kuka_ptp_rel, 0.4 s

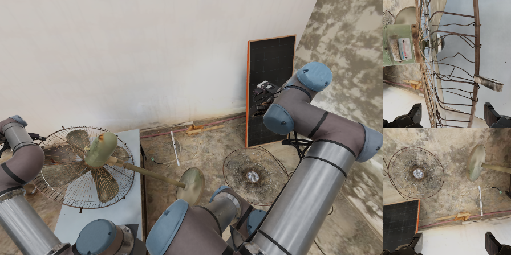R joints 45 -126 109 -93 -70 -41, 375 -367 803, 47 1 -88, 1 100 2, 88. L joints 139 -22 26 -84 -125 42, 572 930 457, 36 -48 -80, -8 84 -54, 88. Camera -129 -56 1294, 68 -1 -73, -4 -100 -3

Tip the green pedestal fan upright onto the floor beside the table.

L: PTP_REL {A1 -0.31, A2 0.16, A3 0.60, A4 -0.58, A5 -0.03, A6 -0.50}
